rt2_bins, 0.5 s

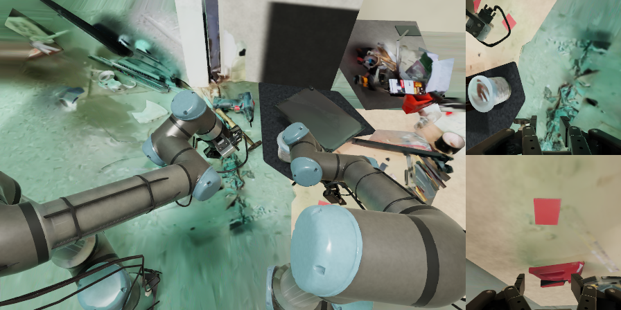R 322 -383 122, -27 -66 -70, 94 -33 -5, 66. L 427 1 210, 23 -35 -91, -48 77 -42, 34. Camera -117 1 966, 57 -1 -82, 2 -100 2

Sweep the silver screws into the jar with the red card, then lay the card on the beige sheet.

0 128 128 127 128 128 128 64 128 128 128 128 128 128 154
